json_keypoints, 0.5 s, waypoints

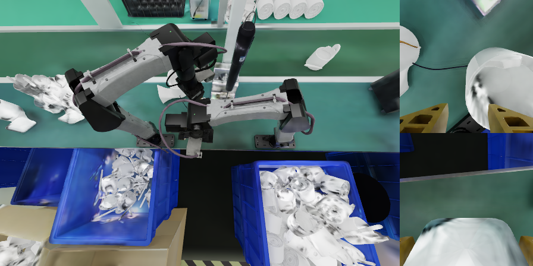R -7 90 110, -3 7 -100, 7 99 7, 88. L 151 101 217, 11 -7 -99, -75 -66 -3, 33. Camera -154 53 692, 28 3 -96, 2 -100 -3
{"right": {"points": [-3.6, 81.9, 229.8, -10.9, 36.6, 106.5, -2.8, 143.9, 113.8]}, "left": {"points": [138.3, 109.5, 335.7, 131.5, 83.5, 215.7, 171.0, 118.7, 217.6]}}

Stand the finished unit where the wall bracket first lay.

{"right": {"points": [1.5, -56.0, 233.5, -24.6, -79.8, 110.4, 29.0, -8.5, 117.7]}, "left": {"points": [162.5, 248.7, 343.6, 178.5, 214.1, 225.7, 194.9, 273.4, 226.6]}}
